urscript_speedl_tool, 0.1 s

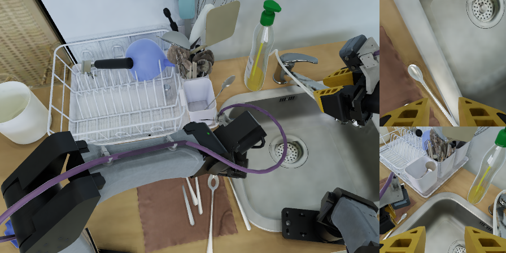R 228 452 319, -65 51 56, 65 -1 76, 30. L 66 666 258, 26 93 27, 95 -19 -25, 22. Camera 882, -4 88 48, 100 5 0

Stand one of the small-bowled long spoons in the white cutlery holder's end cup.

speedl(in_tool([0.000, 0.000, 0.000, 0.00, 0.00, 0.00]), a=5) # right
rq_move(173) # right
speedl(in_tool([-0.055, 0.019, 0.034, 0.23, -0.29, -0.54]), a=5) # left
rq_move(194) # left
